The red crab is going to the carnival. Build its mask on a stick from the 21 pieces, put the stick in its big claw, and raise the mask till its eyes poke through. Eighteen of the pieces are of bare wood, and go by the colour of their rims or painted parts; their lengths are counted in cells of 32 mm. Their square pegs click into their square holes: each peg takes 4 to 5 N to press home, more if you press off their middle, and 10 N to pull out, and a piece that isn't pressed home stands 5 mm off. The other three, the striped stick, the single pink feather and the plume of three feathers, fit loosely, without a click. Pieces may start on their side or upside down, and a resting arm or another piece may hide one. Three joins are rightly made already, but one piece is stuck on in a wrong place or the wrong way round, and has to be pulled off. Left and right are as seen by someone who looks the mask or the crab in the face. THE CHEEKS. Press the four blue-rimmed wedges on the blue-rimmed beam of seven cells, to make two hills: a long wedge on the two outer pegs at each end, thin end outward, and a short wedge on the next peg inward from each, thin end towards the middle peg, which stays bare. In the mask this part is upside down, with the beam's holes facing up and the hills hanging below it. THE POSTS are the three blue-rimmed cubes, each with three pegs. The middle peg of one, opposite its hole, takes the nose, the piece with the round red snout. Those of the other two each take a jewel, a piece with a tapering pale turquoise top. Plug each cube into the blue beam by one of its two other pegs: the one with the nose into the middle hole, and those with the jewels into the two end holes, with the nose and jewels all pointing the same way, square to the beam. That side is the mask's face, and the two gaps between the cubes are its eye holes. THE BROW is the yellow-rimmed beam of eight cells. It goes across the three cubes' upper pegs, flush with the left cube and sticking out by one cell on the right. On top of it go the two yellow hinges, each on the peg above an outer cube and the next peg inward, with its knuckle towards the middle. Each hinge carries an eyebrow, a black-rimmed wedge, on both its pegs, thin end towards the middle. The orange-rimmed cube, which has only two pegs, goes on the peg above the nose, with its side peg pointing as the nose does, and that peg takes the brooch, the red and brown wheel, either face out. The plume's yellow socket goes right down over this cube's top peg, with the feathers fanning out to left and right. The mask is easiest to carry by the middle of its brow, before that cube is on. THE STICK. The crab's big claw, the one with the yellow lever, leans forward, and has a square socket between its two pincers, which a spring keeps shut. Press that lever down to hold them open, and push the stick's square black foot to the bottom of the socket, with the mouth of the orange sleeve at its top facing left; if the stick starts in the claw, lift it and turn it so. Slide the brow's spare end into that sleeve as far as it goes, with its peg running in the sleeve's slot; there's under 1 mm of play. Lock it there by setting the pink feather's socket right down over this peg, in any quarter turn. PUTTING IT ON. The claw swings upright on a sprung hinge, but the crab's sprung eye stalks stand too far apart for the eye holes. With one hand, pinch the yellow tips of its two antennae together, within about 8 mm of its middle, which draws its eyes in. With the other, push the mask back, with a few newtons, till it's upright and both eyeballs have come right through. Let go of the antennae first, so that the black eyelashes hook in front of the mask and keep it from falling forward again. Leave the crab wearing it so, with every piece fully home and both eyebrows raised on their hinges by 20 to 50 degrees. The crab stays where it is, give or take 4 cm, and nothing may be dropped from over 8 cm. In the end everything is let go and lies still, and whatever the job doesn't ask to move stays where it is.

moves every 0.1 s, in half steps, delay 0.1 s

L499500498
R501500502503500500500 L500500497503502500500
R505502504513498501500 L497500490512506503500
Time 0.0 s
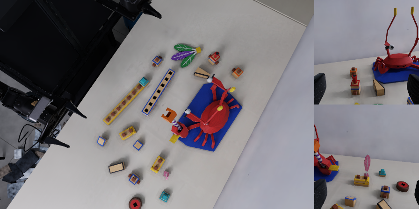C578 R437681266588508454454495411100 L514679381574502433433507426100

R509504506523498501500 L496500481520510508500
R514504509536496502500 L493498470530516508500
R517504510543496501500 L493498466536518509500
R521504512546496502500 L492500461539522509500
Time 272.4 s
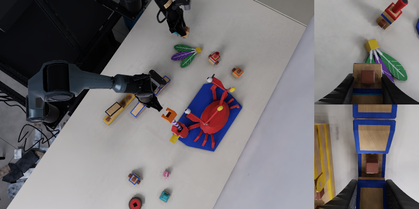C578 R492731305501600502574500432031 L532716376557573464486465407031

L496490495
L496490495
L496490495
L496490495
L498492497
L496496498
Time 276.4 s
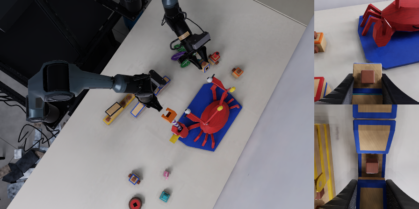C578 R492731305501600502574500432031 L552722339557547432423501436031

L493532483496506501490
L496522488
L496516491
L497514492
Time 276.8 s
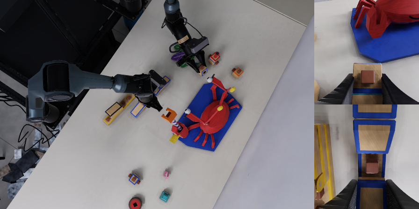C578 R492731305501600502574500432031 L551727337554547430421499438031

L497516492
L498510494
L501510494
L502510496
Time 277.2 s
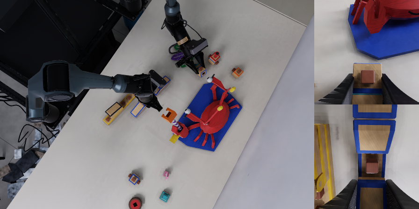C578 R492731305501600502574500432031 L551730337553547430421499439031

L502510496
L502510496
L500510497
L500510500
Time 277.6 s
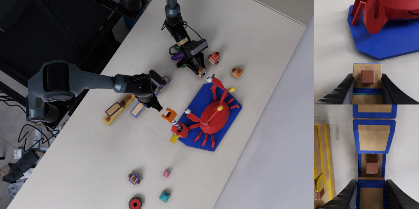C578 R492731305501600502574500432031 L551730336554545429421499439031

L498510501
L498510501
L498510501
L498510501
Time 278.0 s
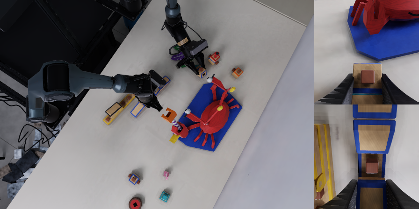C578 R492731305501600502574500432031 L551730336554545429420499439031

L498510501
L498510501
L497510502
L497510502
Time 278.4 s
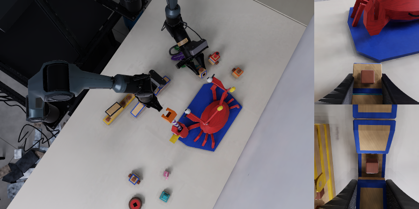C578 R492731305501600502574500432031 L551730336554544429421499439031

L497510502
L497510502
L497510502
L497510502
L497508502
R500498500 L497508502
R500496500 L497508502
R500486500 L497508502
R498478501 L497508502
R498458501500500497490 L497508502
R500438503504502495490 L497508502
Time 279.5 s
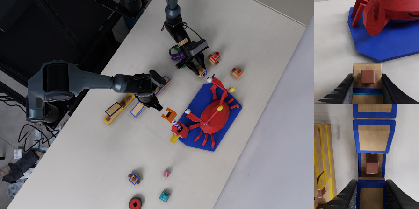C578 R491729305501600502574501432031 L551730336554544429421500439031

R501420509507508490490 L497506502
R501410512512514486490 L497506502
R501428509512514489490 L497506502
R498428511515518487490 L497506502
